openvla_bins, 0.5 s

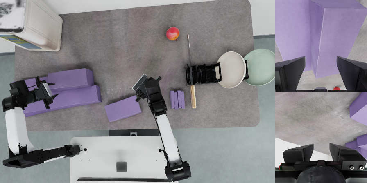R 29 -47 906, -31 -47 83, -71 70 13, 41. L -456 -11 941, 41 -27 87, -23 -95 -19, 54. Camera 1059, -10 -7 -99

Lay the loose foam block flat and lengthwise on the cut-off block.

96 121 133 133 127 92 126 85 111 133 139 127 132 149
